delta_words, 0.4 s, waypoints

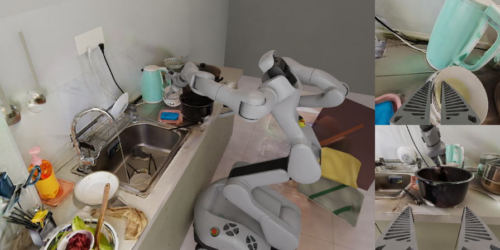R 222 925 1518, -87 38 33, 35 -1 94, 119. L -132 898 1683, -44 75 49, 49 -26 83, 23. Camera 1000, 0 56 83, 100 0 0

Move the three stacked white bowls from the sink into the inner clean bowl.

R close 1 L right 5 up 9 near 7 tipaway 0 open 1
